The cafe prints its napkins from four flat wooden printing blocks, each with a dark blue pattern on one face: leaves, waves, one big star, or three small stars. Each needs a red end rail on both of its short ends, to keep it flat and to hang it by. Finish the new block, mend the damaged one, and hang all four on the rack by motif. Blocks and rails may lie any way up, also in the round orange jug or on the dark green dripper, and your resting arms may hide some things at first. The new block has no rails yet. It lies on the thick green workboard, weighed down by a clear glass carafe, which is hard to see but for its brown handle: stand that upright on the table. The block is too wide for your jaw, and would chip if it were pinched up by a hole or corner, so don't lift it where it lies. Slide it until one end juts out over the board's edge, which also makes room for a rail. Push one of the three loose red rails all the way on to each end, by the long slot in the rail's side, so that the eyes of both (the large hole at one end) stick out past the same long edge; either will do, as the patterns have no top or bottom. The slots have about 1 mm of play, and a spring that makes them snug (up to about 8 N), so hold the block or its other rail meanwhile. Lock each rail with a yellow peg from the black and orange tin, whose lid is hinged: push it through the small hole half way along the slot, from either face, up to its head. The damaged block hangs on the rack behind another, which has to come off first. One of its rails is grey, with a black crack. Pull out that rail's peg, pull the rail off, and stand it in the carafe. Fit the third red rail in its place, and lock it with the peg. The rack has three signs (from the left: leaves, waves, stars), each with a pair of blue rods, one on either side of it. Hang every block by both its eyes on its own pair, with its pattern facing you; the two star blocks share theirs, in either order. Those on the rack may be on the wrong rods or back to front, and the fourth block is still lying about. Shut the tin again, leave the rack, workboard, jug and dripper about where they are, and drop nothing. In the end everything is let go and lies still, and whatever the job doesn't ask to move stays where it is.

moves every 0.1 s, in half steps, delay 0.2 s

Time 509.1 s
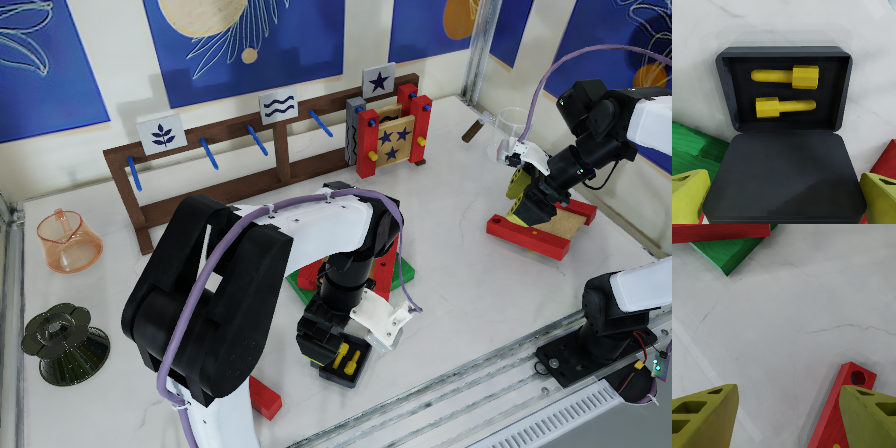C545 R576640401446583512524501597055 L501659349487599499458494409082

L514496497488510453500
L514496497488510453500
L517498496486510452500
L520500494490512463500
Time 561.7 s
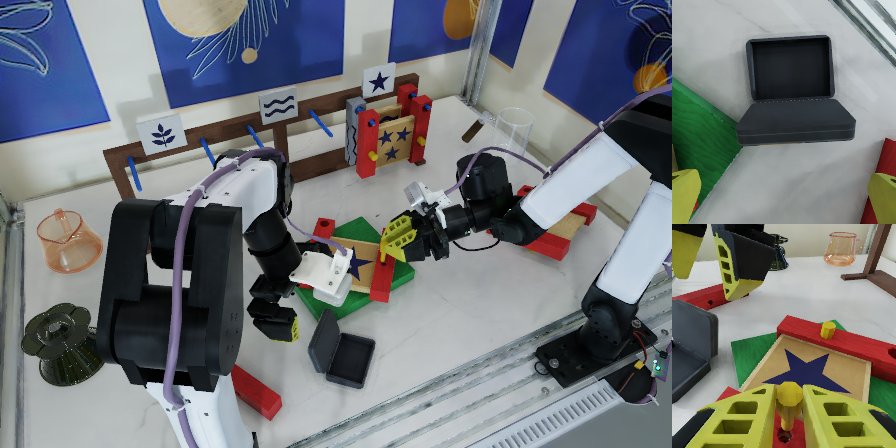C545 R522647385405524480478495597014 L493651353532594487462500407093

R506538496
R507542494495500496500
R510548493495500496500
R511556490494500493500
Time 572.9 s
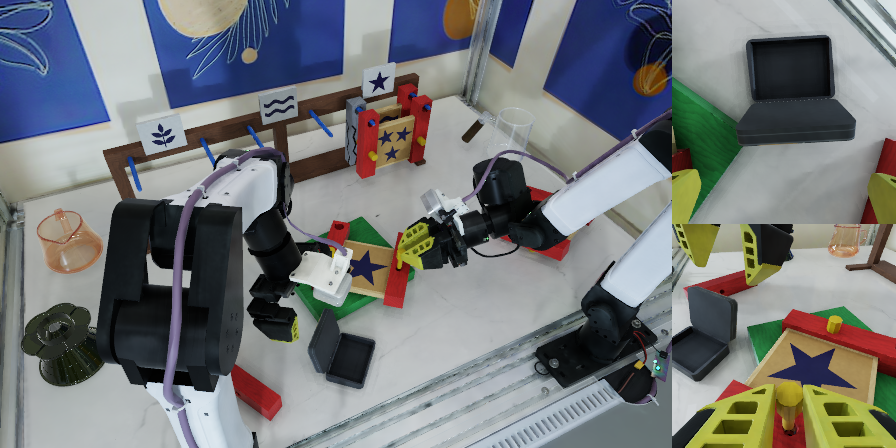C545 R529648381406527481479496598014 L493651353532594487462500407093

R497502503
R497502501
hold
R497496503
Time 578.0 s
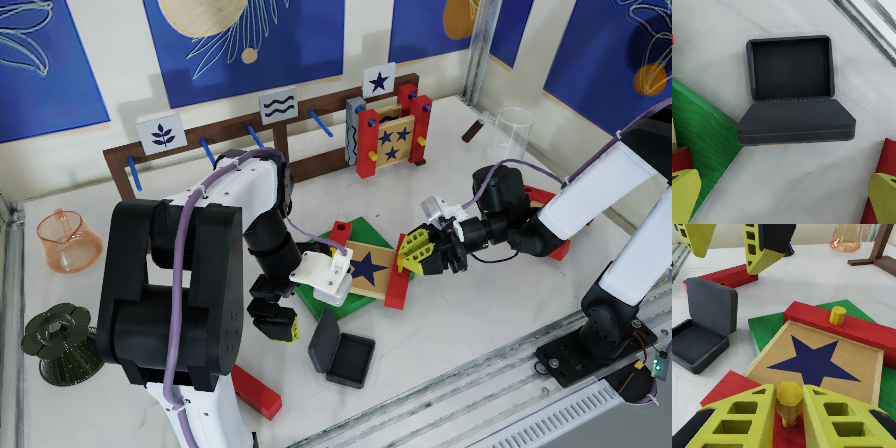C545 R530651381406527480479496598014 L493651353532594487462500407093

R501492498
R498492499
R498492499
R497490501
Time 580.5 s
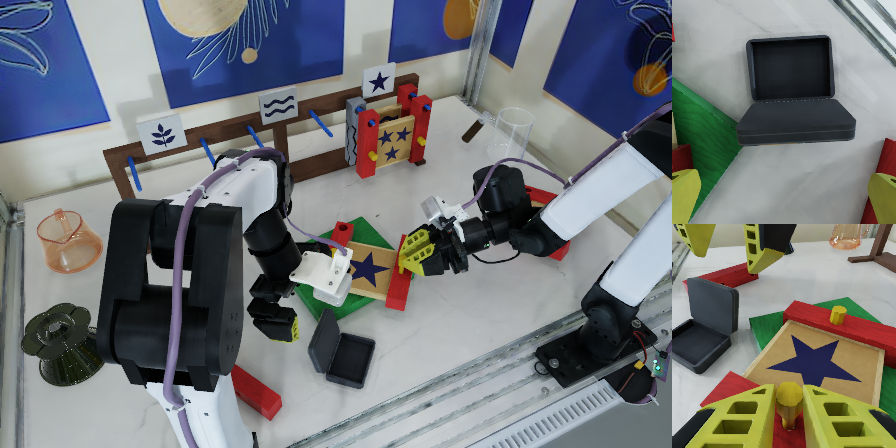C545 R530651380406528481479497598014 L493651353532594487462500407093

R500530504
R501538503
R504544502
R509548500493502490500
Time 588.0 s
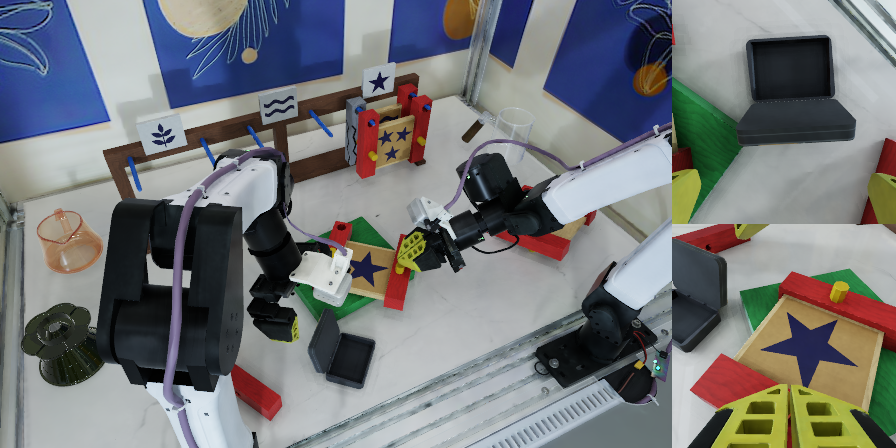C545 R529653381413547485479492597000 L493651353532594487462500407093

R525550489486504481500
R525550489487504479500
R525550489487504479500
R519534491489504484500 L503510493500494500500
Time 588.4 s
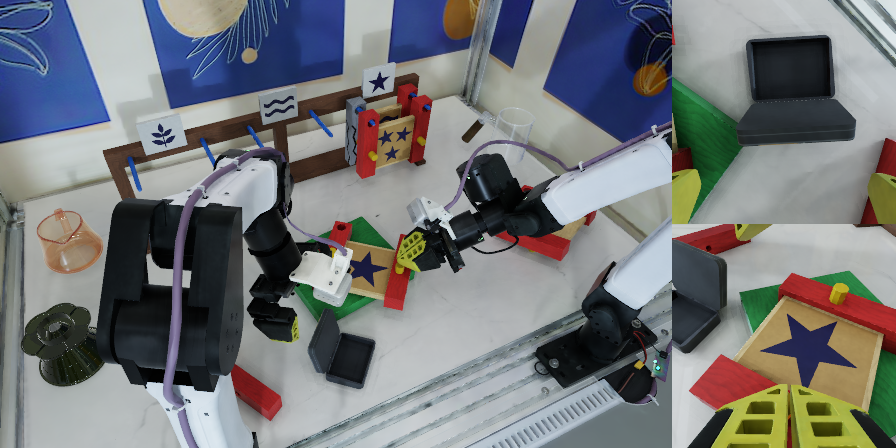C545 R529653381413546485479492597000 L493651353532594487462500407093

R514518493492502488500 L508518486499490497500
R511504496495502491500 L512528481499488497500
R506488496496502494500 L518526488504488495500
R505472498498502495500 L520520498509490495500
R500458500499500497500 L519516506511492496500
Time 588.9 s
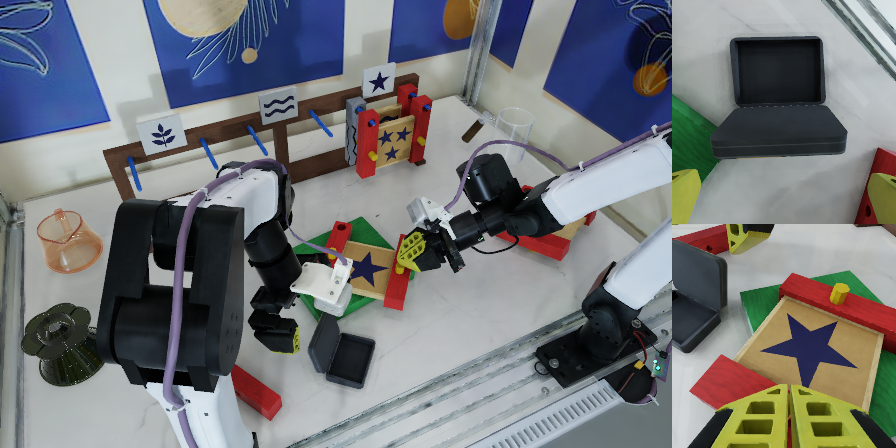C545 R529653381413546485479492597000 L494655349532593484465496406093

R496450505 L516514507508494497500
R496450505 L516512509508496497500
R499458502 L514508508508496497500
R500462500 L511508505506498496500
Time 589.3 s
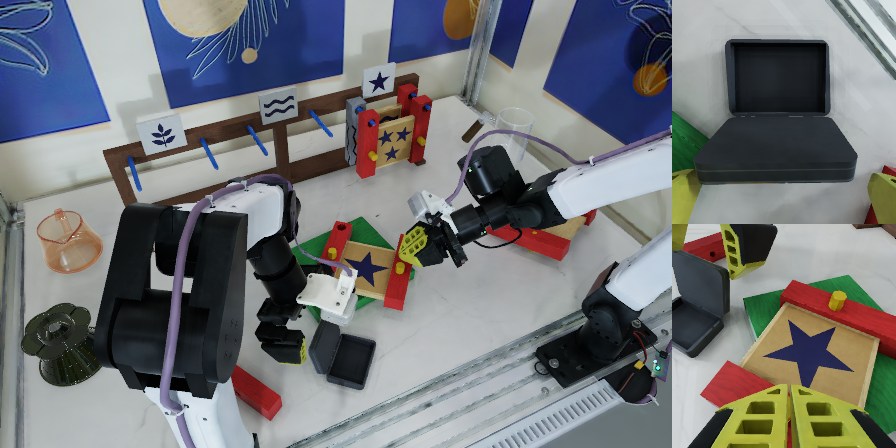C545 R529649381413547484479493597000 L495659348533593486468497405093

R500464500 L512508503505498498500
R500462500 L510508502505498498500
R499462502 L510508502
R497460501 L509508504
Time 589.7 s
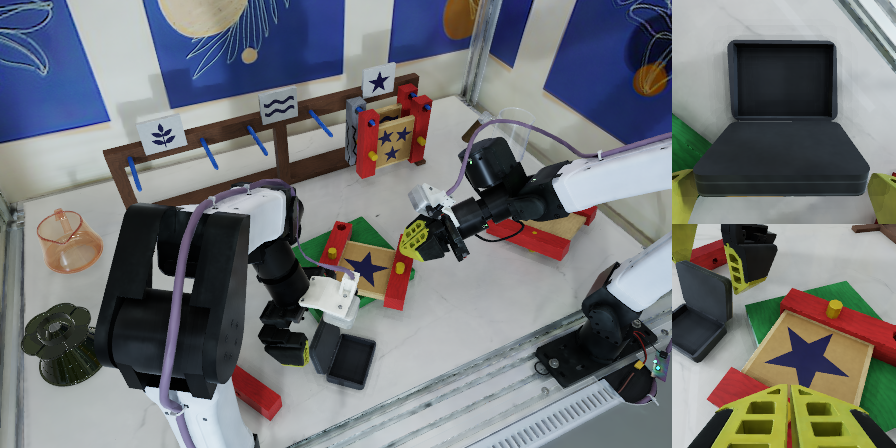C545 R529646381414548484479494598000 L496660349533593487468498405093

R497466501 L509504504
R497472501 L507502503
R499476502 L505502502
R497476501 L505502502
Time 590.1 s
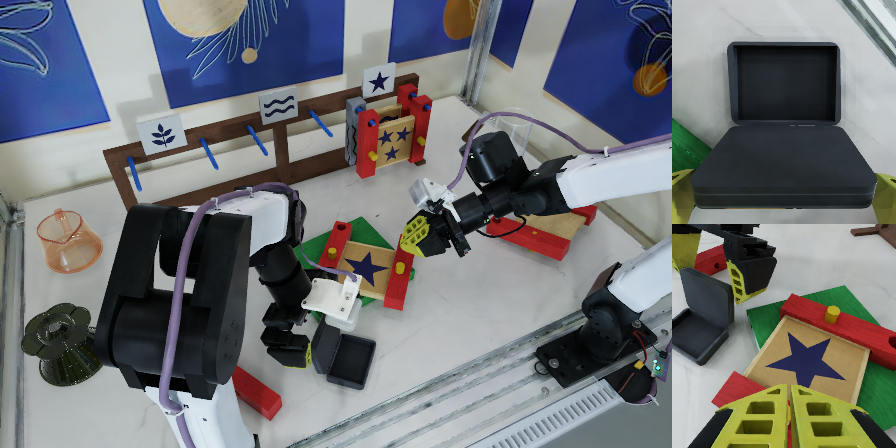C545 R529644381414548484479495598000 L497661349533594488468499405093

R497476503505500504500 L504502500
R497474503505500504500 L504500500
R497478503505500504500 L504498502
R497486501 L503494503
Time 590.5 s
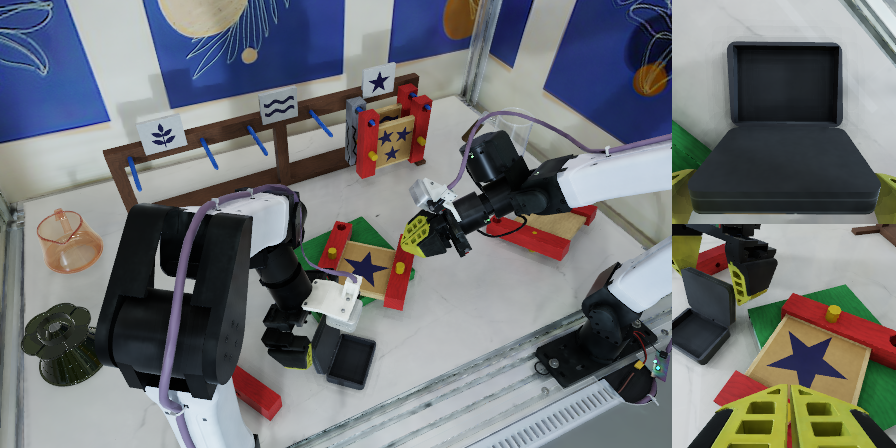C545 R530643381414548484479495598000 L497662348533594488469499405093

L501494503
L502494501
hold
hold
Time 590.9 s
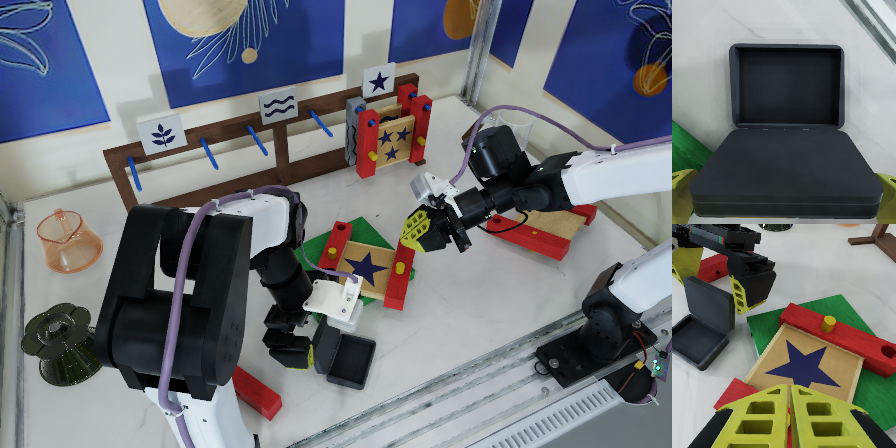C545 R529641381413547484478493597000 L498662349534593489469500405093

hold
hold
L500500500500500500495
L500500500500500500495
L500500500500500500491
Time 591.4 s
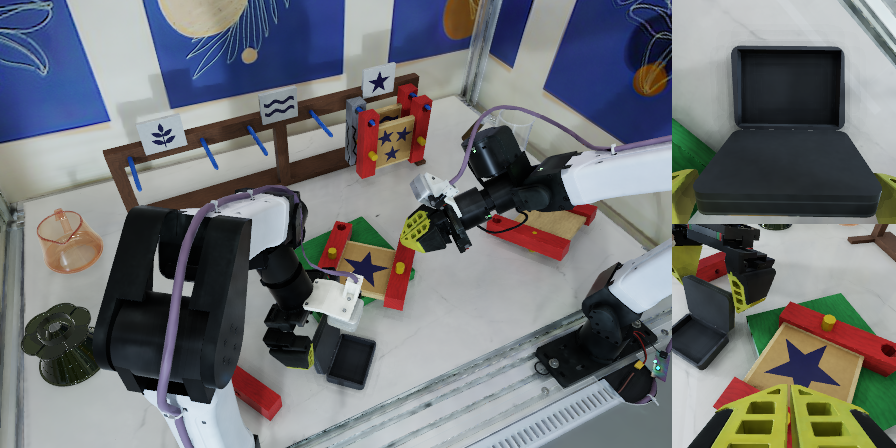C545 R529641381413547484479493597000 L498662349534593489469500405092

L500500500500500500491
L500500500500500500491
L500500500500500500493
L500500500500500500495
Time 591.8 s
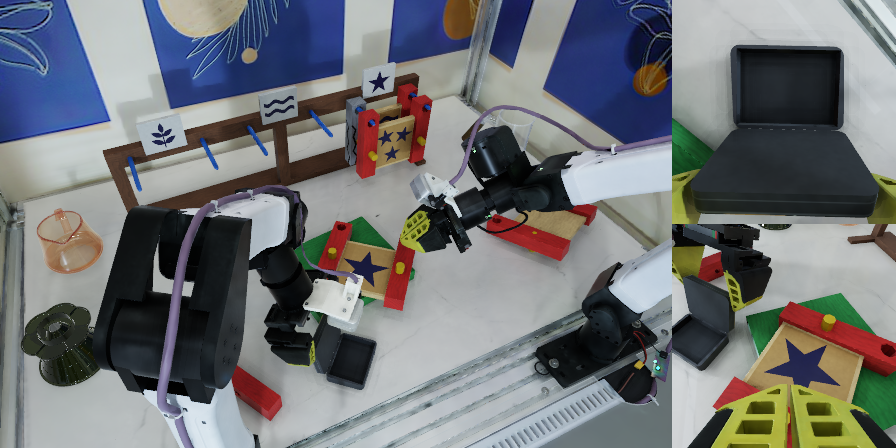C545 R529641381413547484479493597000 L498662349534593489469500405083

L500500500500500500495
L503496499504500511506
L508490497507500523500
L508490497512500533500
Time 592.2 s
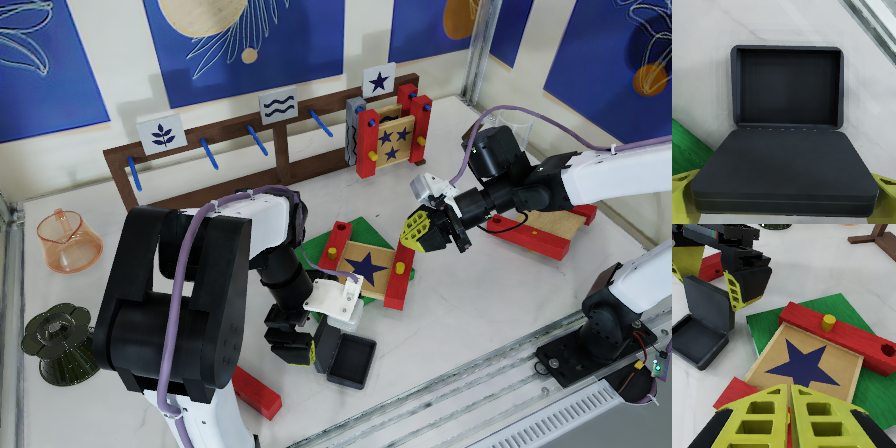C545 R529641381413547484479493597000 L498661349534593489469500405082

L502492501513496541500
L493496506514492543500
L490498509517490547500
L490496513519490547500
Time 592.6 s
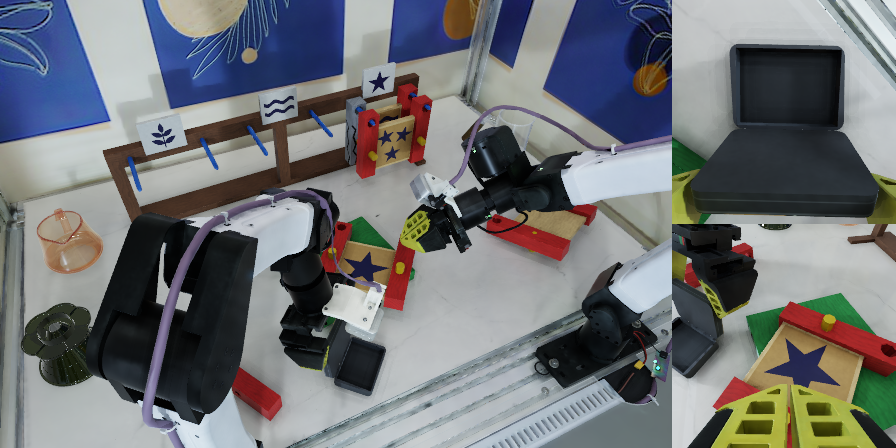C545 R529641381413547484479493597000 L502660346523597492465500406082

L489494515520492548500
L489496515519492547500
L487496514518490549500
L487498514517490551500
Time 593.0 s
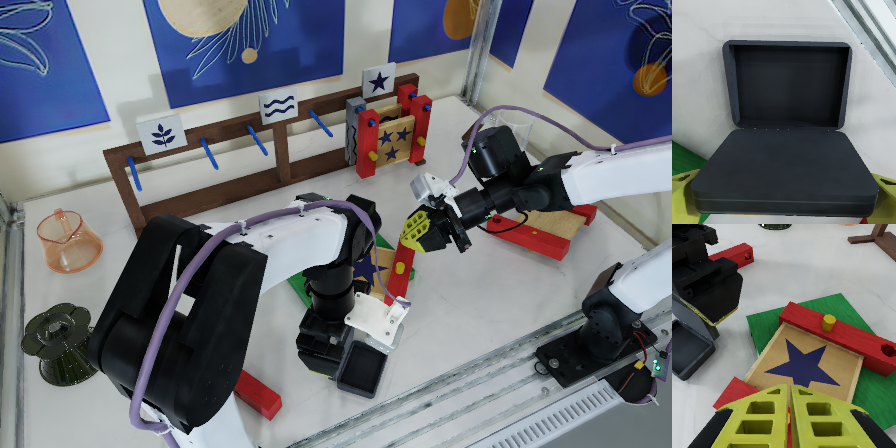C545 R529641381413547484479493597000 L505660345504600499465500406082

L487502514516490553500
L485502513518490554500
L484500512518492554500
L484502512518492554500
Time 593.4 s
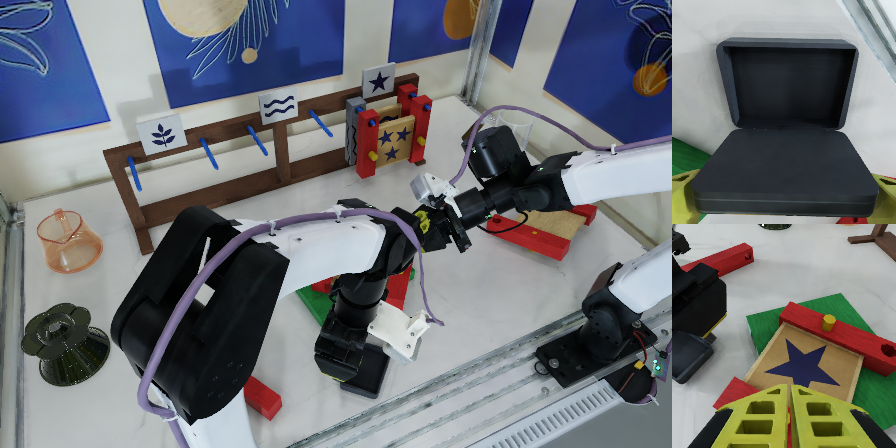C545 R529641381413547484479493597000 L508660344486599505466500406082

L484504511518492554500
L484506511518494554500
L484506511518494554500
L484508511518494554500
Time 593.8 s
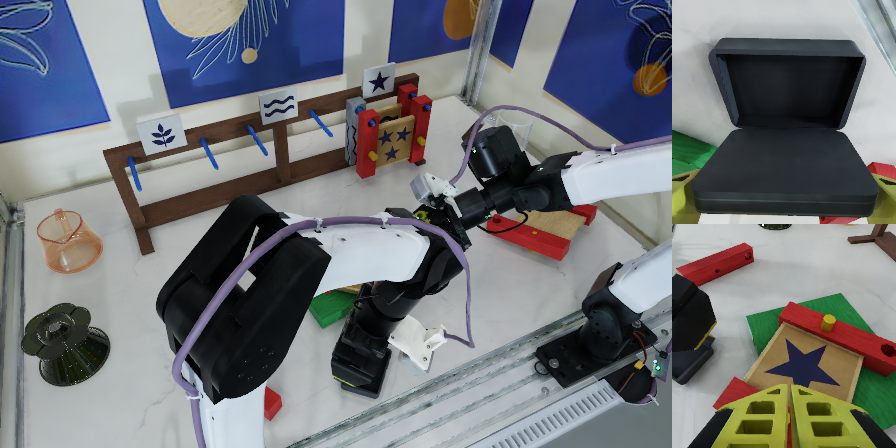C545 R529641381413547484479493597000 L510660343467594512467500406082

L483510510517496556500
L480508511514496543500
L477506512510498533500
L475506511506498522500
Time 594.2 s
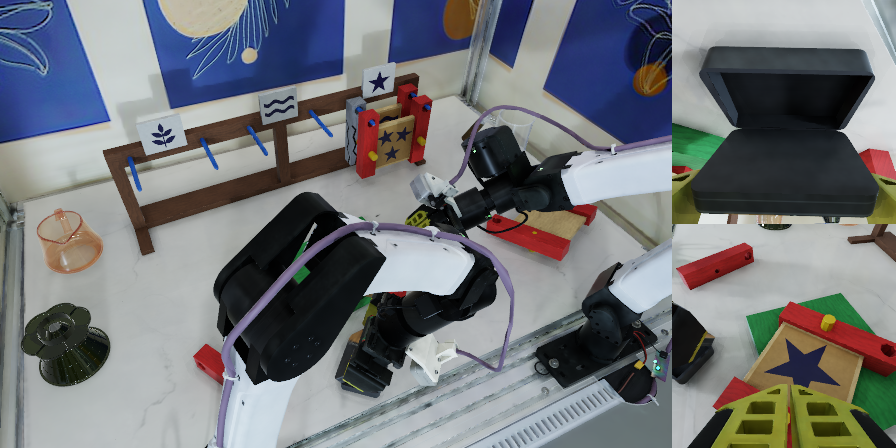C545 R529641381413547484479493597000 L511661343449584517468500405082

L477506512505500519500
L477506512503500519500
L477506512503502519500
L482506512502502516500
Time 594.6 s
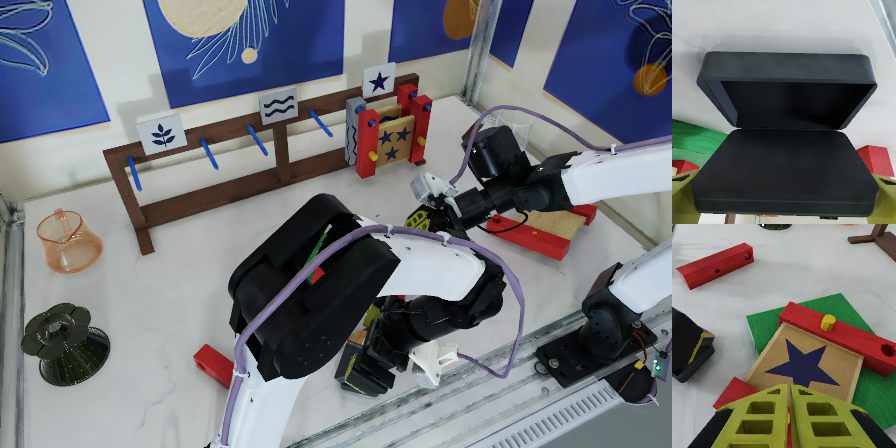C545 R529641381413547484479493597000 L511661343445582519469501405082

L484504511503502514500
L489504510502502510500
L492504508501500507500
L493502506
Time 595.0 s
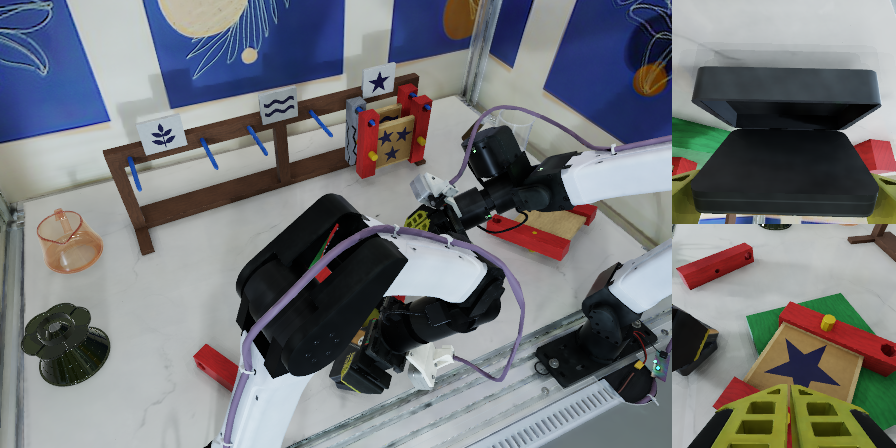C545 R529641381413547484479493597000 L510661343442579519469500405082

L496502505
L498502504
hold
hold
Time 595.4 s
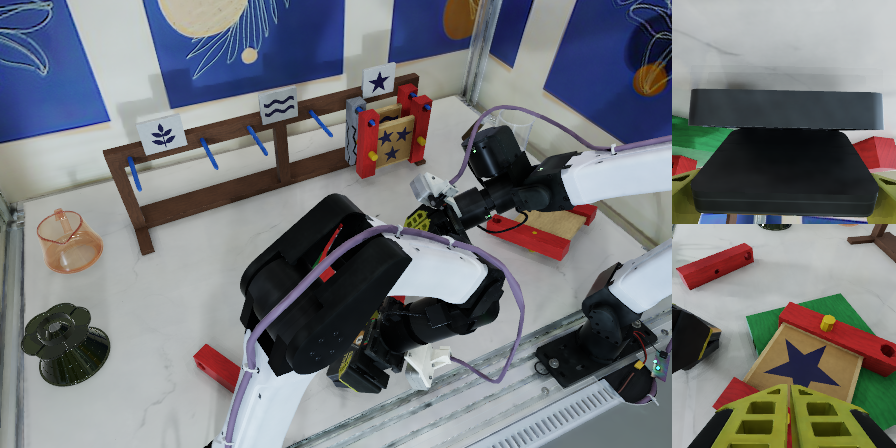C545 R529641381413547485479493597000 L509661344440577520469500405082

hold
hold
L502500501500502500514
L502500501500502500512
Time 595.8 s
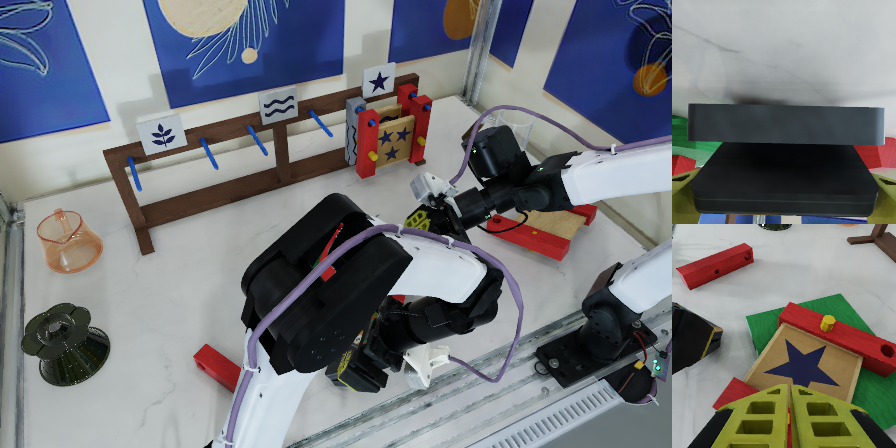C545 R529641381413547485479493597000 L508661344439577520469500405082

L502498501500502500508
L504496502
L504496500
L503496499
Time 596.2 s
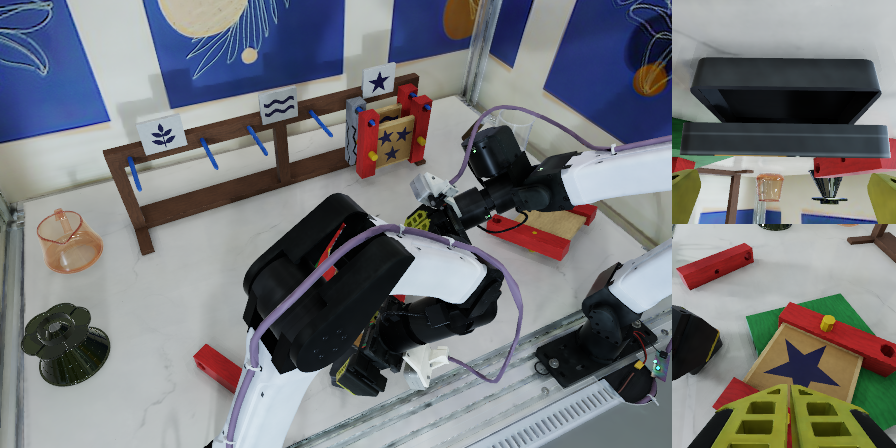C545 R529641381413547485479493597000 L508662344439576520469500405093

L499494502496500485500
L495492502491500472500
L493490501486500461500
L493484497485502454500
L500486496486506452500
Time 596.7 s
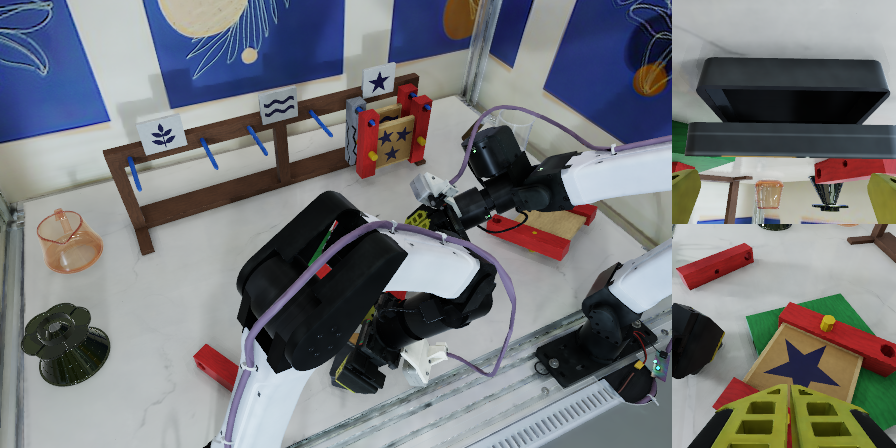C545 R529641381413547485479493597000 L507662345443580517471499404093

L503492493484508452500
L503494493482508451500
L507494494483508449500
L509492495486510448500
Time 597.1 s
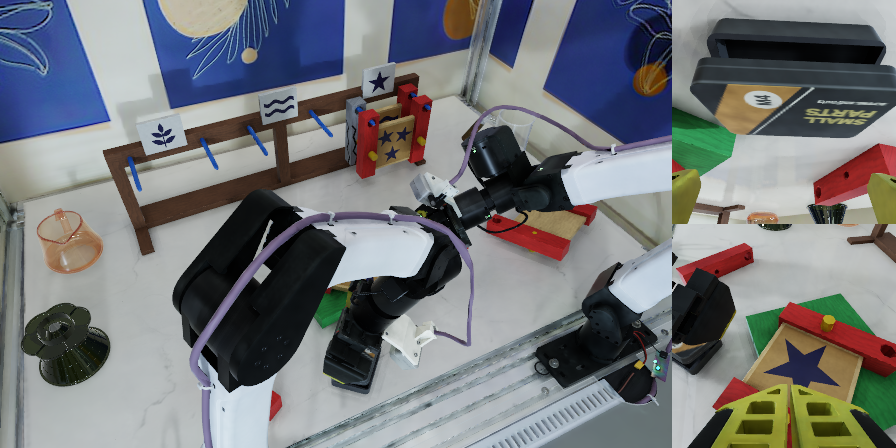C545 R529641381413547485479493597000 L504660346460591511472500404093

L513492495487510446500
L518494493492512459500
L523496493496512470500
L524498491498510480478
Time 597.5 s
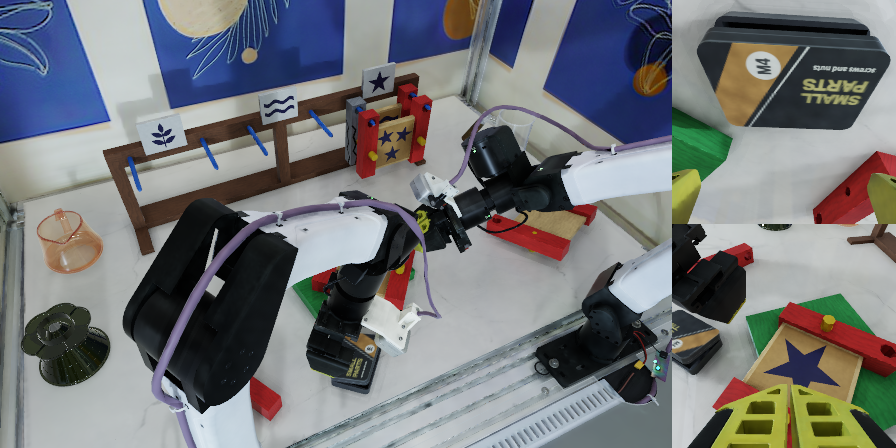C545 R529641381413547485479493597000 L502659347479598504473498404093

L519496491500508485478
L517494492501506487488
L516494494503506488500
L512494497502504490500
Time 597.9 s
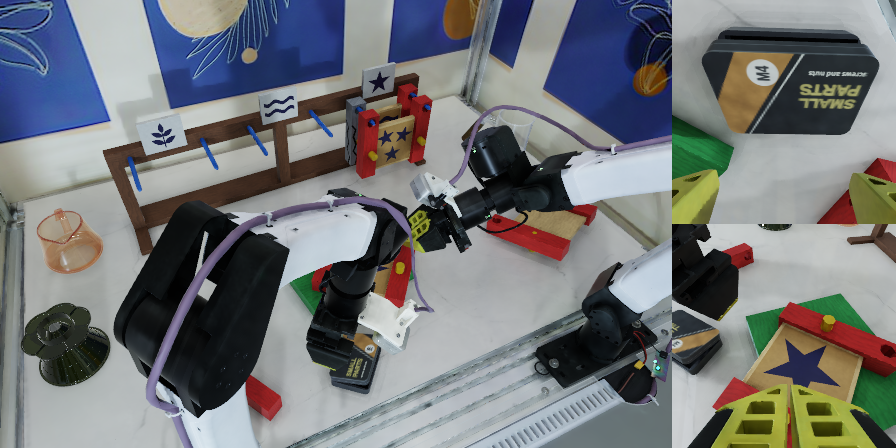C545 R529641381413547485479493597000 L503659346486599502471498404071

L509496500502502495500
L507500499502500496475
L508502497501500498475
L516504494500500500487
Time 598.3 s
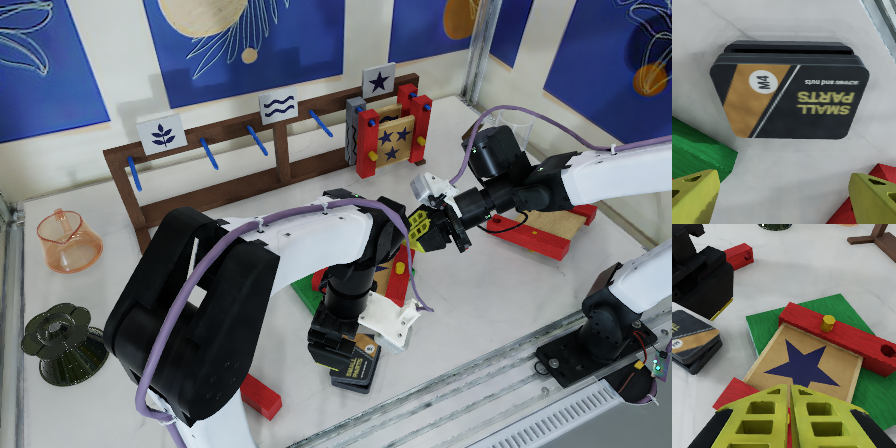C545 R529641381413547485479493597000 L504658346490599503469500405065

L526506492
L530510491
L529516493
L527522494499492502500
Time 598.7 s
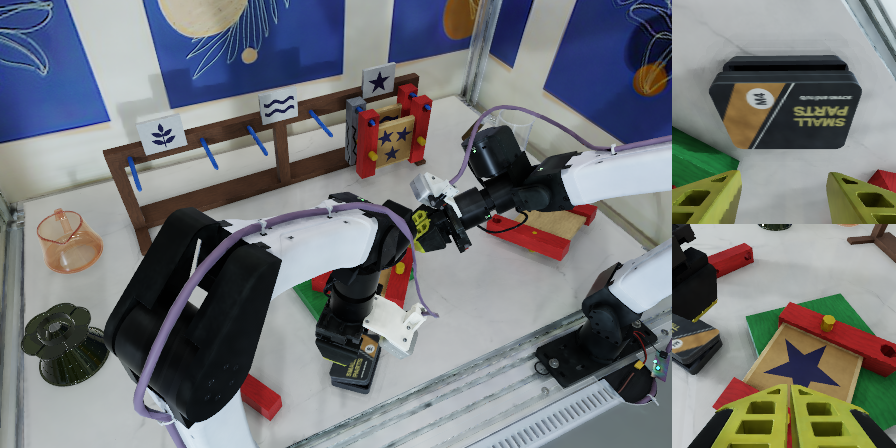C545 R529641381413547485479493597000 L507658345491600504466501406046

L524530495497490503500
L522536494497490503500
L518540495496490505500
L511534496496492505500
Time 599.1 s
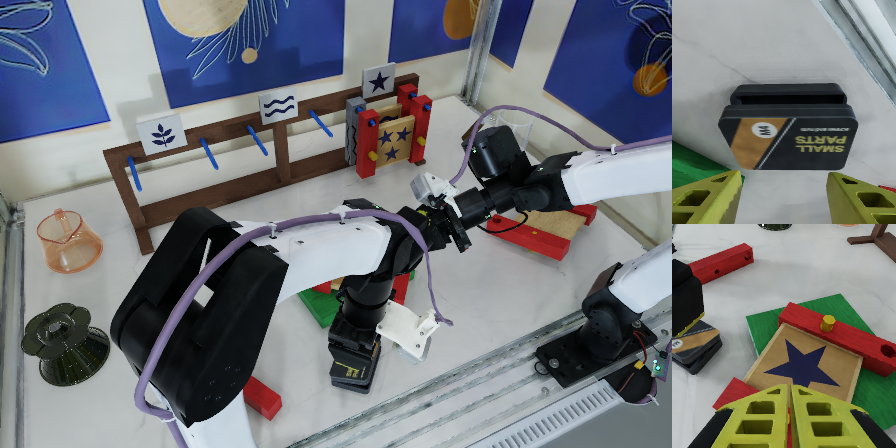C545 R529641381413547485479493597000 L512660344493600505465502406046

L508532497498492505500
L505532498498492504500
L506534496498492505500
L503530497496492505500
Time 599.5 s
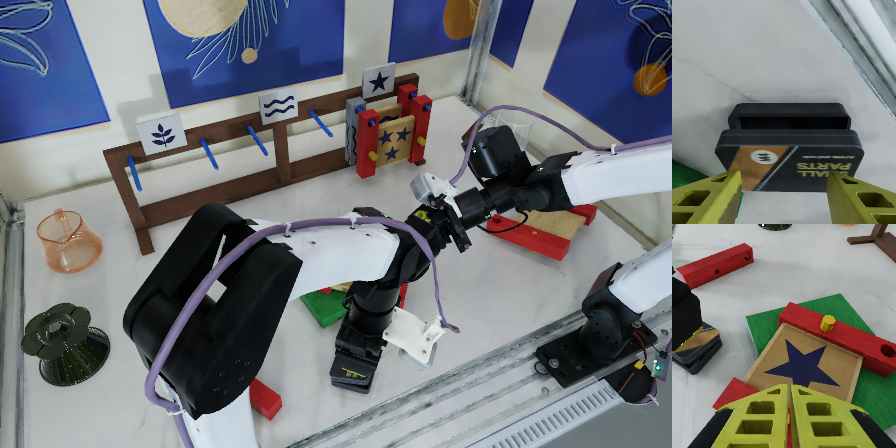C545 R529641381413547485479493597000 L514662343493600505466502406046

L502530496495492507500
L496530494492492508500
L495530491492492508500
L494526493492492508500
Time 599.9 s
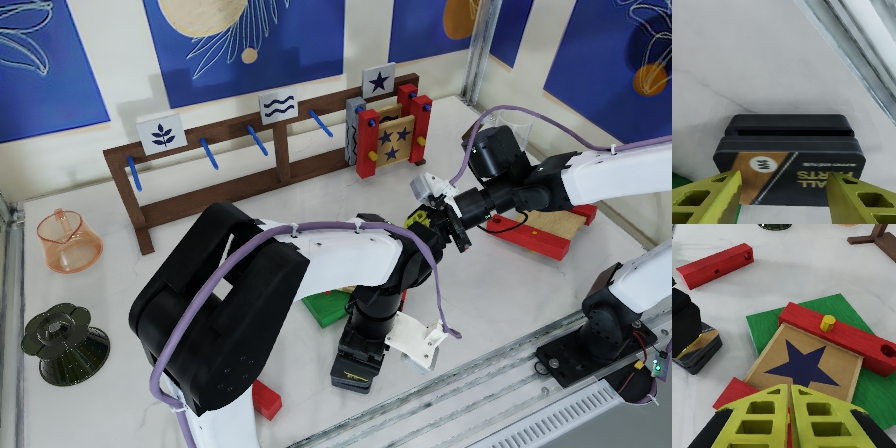C545 R529641381413547485479493597000 L514665343493600505466502406046

L494520493495492507500
L495518496496494505500
L495516496496494505500
L497516497496494505500
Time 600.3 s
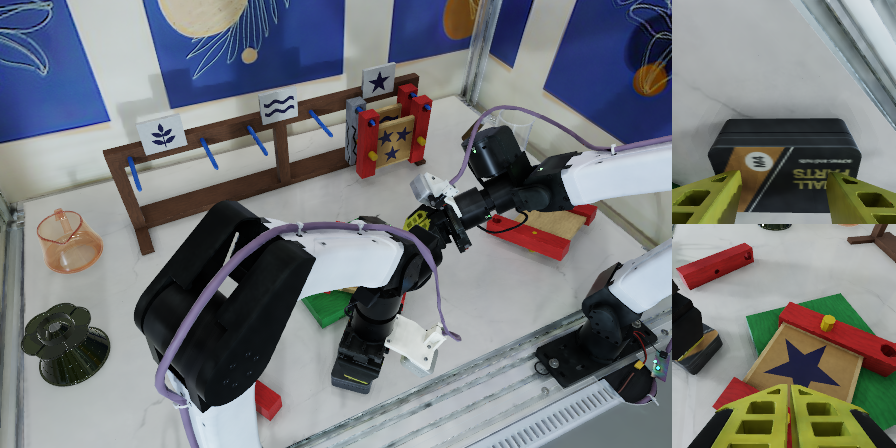C545 R529641381413547485479493597000 L514666342492600504466501406046

L495516496496494505500
L497514497496494505500
L497514497496496505500
R517502525503512497514 L497492501498494504500
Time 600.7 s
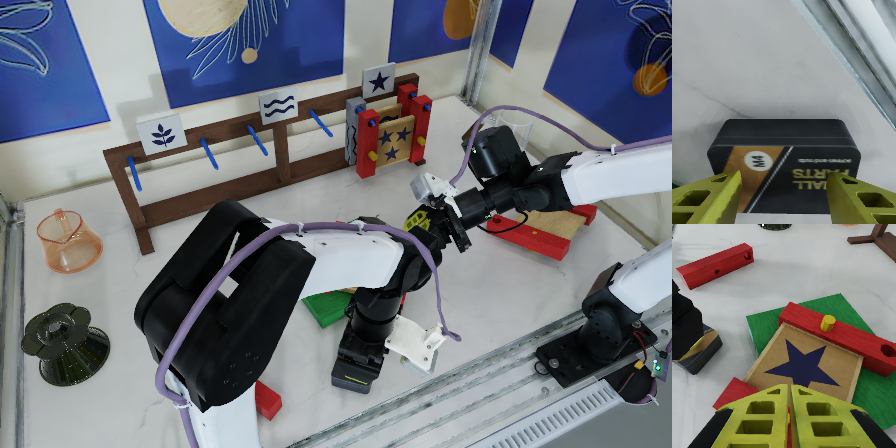C545 R529641381413547485479493597000 L514666342492600504467501406046

R535504550505524493514 L499470506499494502500
R541504557507528494510 L501462507501494503500
R551508568507534490515 L503440519505490498500
R557516569506536487515 L501426527510484493500
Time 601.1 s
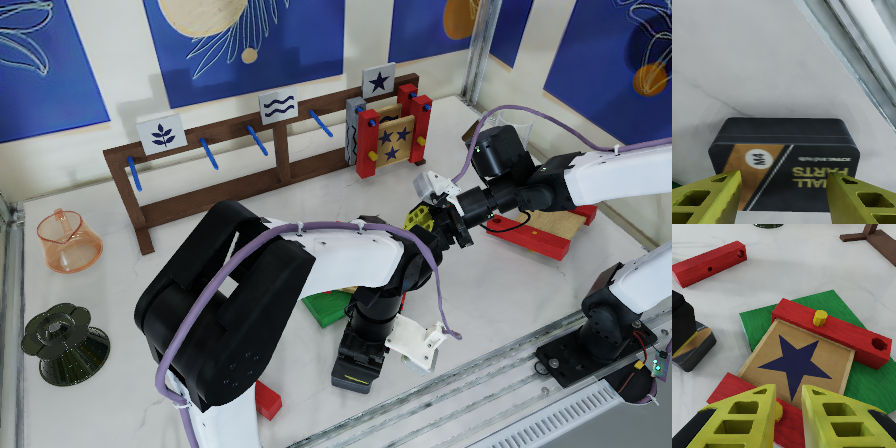C545 R531641384413547490484491598013 L514665343492600504468501405046

R552518560504532486507 L498428525511484494500
R556518562505532485515 L497422536518480488512
R560518563505534485515 L494422543522474485512
R557516560505532485508 L494430543520474485506
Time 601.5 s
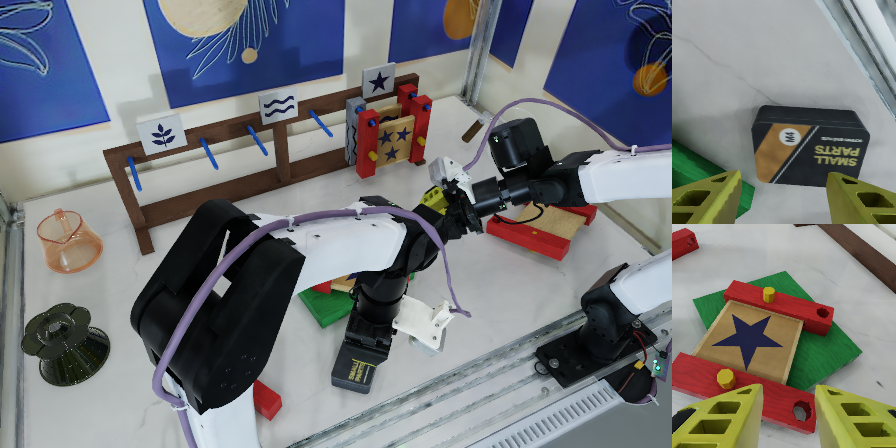C545 R537641394413550506500487599031 L517658346495600507472506404049

R559516561505534485515 L497436551523472482500
R561518564505536485515 L499442556526472481500
R558516558504532486507 L503448554526474481500
R560516561505534485500 L509448565531472479500
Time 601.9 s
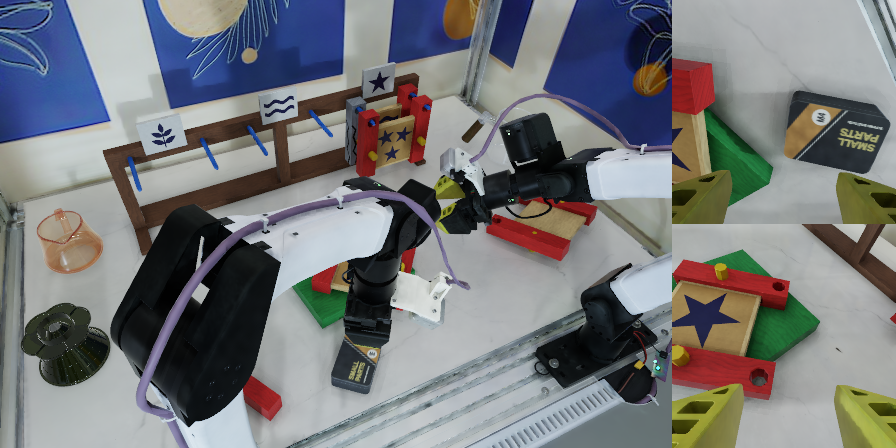C545 R544642404418553522515483597053 L516652351500599514484514402057

R563514565505536485500 L514448574535470476500
R558514558504534486500 L511452570534472478500
R560512563506536487500 L508454576536470477500
R562512569506536487500 L507456579539468476500
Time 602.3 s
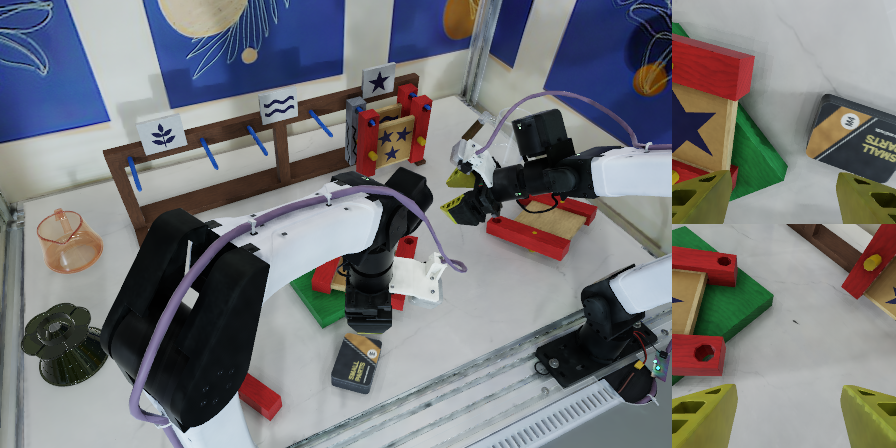C545 R552644413426556537530479593056 L517649357505597522497522402057

R556510566506534487500 L504462571536470478500
R559508574507536488500 L503466573536470478500
R559504580509538489500 L502464580538468477500
R556498577510536491500 L500462574537470479500
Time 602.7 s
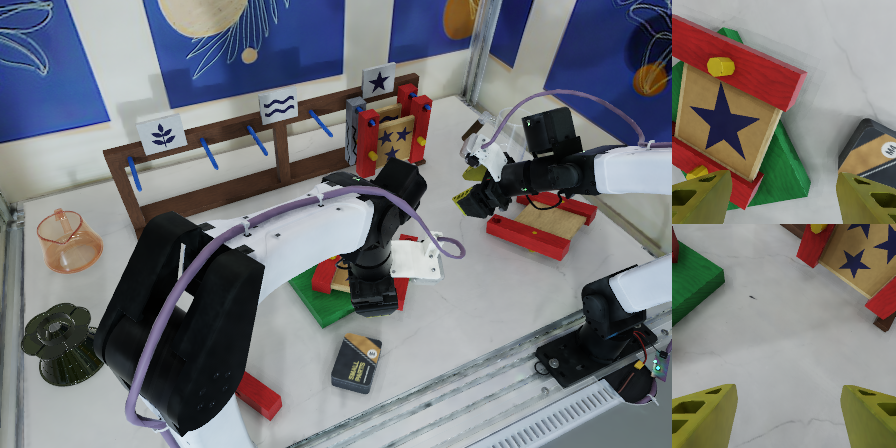C545 R560646421436560548542475587056 L519648364512594532510531406057

R558492582513538490500 L500458581540466478500
R562486588515542491500 L501456583541464476500
R557484584514538493500 L499454578538466477500
R539478565512530497500 L500454585541464476500
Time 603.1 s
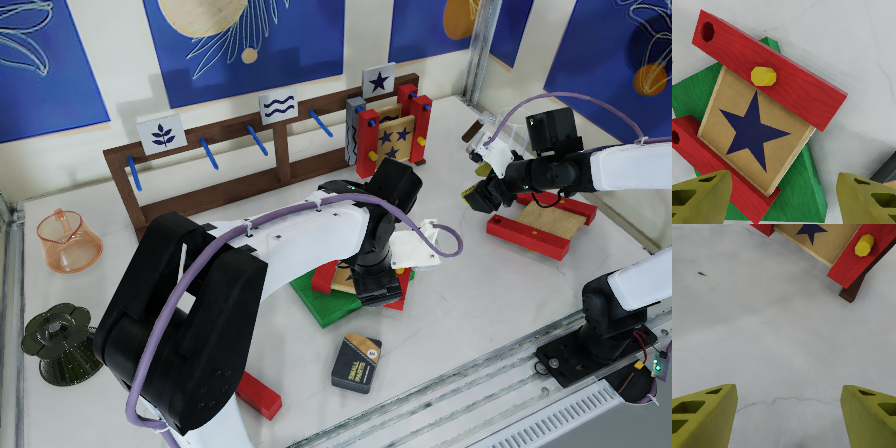C545 R567649429448562558553470580056 L520648371515589543523539411057

R523472547511520500500 L498456593544460474500
R513472534507514503500 L500458600546456470500
R511474531507512503500 L497460606546454470500
R509476528505510504500 L498462608547452468500
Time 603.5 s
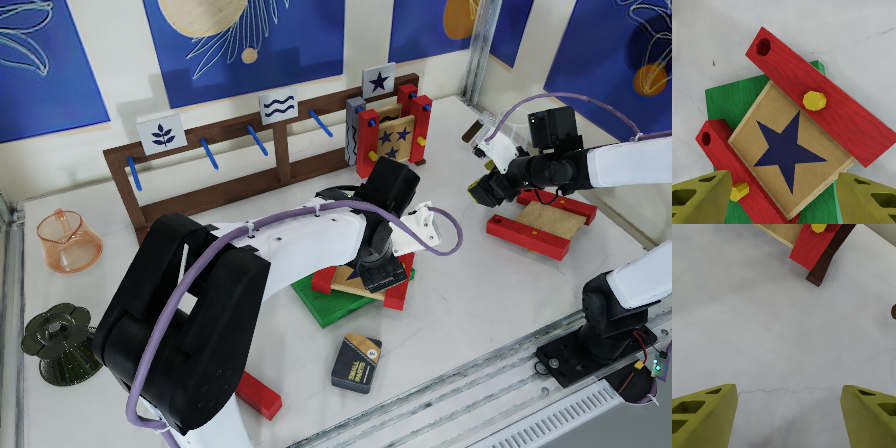C545 R572650435456562565559466573056 L521646379517581556539546421057

R509476528505510504500 L498460608549452469500
R508482526505508504500 L497458606549452467500
R505492513502506501500 L495452607550450465500
R505500504 L494450604550450465500
